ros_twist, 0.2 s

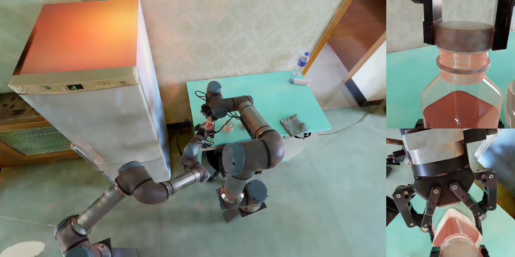R 530 -406 173, 1 0 -100, 86 51 1, 40. L 530 -407 71, 62 -67 -41, -74 -68 0, 68. Camera -138 -43 1331, 47 -17 -86, -35 -94 0

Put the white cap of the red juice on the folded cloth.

right_twist: {linear: {x: 0.001, y: 0.000, z: 0.023}, angular: {x: 0.00, y: 0.01, z: 1.74}}
right_gripper: {position: 0.000}
left_twist: {linear: {x: 0.000, y: 0.000, z: 0.000}, angular: {x: 0.00, y: 0.00, z: 0.00}}
left_gripper: {position: 0.029}
